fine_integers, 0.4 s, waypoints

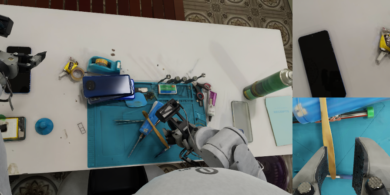R 252 -92 86, 35 26 -90, 59 -81 0, 22. L 460 343 209, 79 -23 -57, -26 -96 2, 120. Camera 153 196 852, 25 -27 -93, -7 -96 26
25191,-9161,8608,-27878,-9084,-6348,2233,46025,34289,20904,26470,-3401,13762,12020

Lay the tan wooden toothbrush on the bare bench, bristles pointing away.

23598,-8084,6441,-27925,-9395,-5991,2166,46025,34289,20904,26470,-3401,13762,12020
